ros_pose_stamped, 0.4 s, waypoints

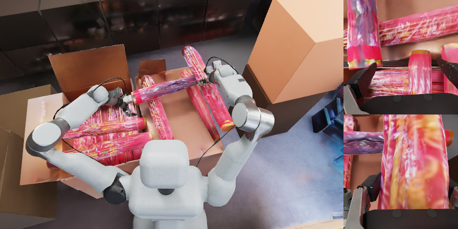R 660 -218 1014, 50 17 -85, 32 -95 0, 77. L 518 223 931, 27 -43 -86, -94 -31 -14, 100. Camera -170 -32 2023, 51 1 -86, 1 -100 -1
right_pose: {position: {x: 0.6596, y: -0.2183, z: 1.0140}, orientation: {x: -0.949, y: -0.156, z: -0.270, w: 0.045}}
right_gripper: {position: 0.0766}
left_pose: {position: {x: 0.5179, y: 0.2226, z: 0.9306}, orientation: {x: 0.771, y: -0.579, z: 0.248, w: 0.095}}
left_gripper: {position: 0.1002}

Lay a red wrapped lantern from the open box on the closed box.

right_pose: {position: {x: 0.6596, y: -0.2184, z: 1.0139}, orientation: {x: -0.949, y: -0.156, z: -0.270, w: 0.045}}
right_gripper: {position: 0.0363}
left_pose: {position: {x: 0.4081, y: 0.3446, z: 0.9187}, orientation: {x: 0.777, y: -0.576, z: 0.227, w: 0.118}}
left_gripper: {position: 0.1004}
